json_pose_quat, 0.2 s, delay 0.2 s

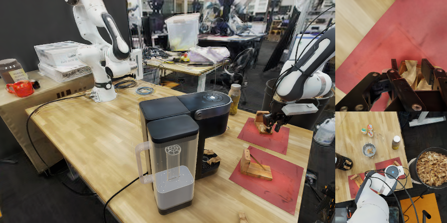R 480 -221 36, 0 1 -100, 50 87 0, 41. Camera 264 598 542, 69 -52 -50, -61 -79 -2
{"arm": {"position": [0.480, -0.221, 0.036], "rotation": [0.002, -0.259, -0.966, -0.002], "gripper": 0.041}}

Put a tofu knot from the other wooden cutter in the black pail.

{"arm": {"position": [0.478, -0.220, 0.037], "rotation": [0.002, -0.258, -0.966, -0.002]}}
